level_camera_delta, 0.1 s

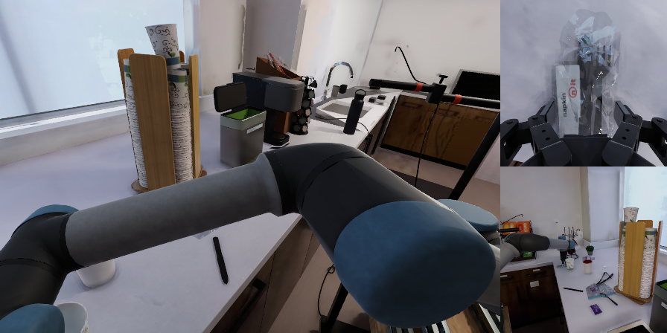R -318 520 77, 0 100 0, 30 0 95, 69. Camera 536, 4 48 87, 100 -8 0

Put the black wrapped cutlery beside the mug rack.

R500501500500500500481
